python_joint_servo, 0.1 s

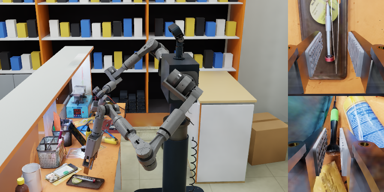R joints -46 79 41 -87 8 125 139, 508 -410 22, 24 -74 -63, -97 -14 -21, 15. L joints 49 59 -58 -107 -54 93 -39, 505 383 70, 24 -10 -97, -36 -93 1, 32. Torso joints 77. Base. Camera 372 1738 929, -9 -93 -34, -99 10 0
right.servo_j([-0.809, 1.382, 0.710, -1.511, 0.138, 2.184, 2.433])
right.gripper.move(0.015)
left.servo_j([0.859, 1.027, -1.007, -1.871, -0.940, 1.627, -0.679])
left.gripper.move(0.032)
torso.move(0.077)
base.move(0.000, 0.000, 0.000)

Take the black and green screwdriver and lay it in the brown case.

right.servo_j([-0.807, 1.378, 0.709, -1.520, 0.145, 2.194, 2.433])
right.gripper.move(0.009)
left.gripper.move(0.034)
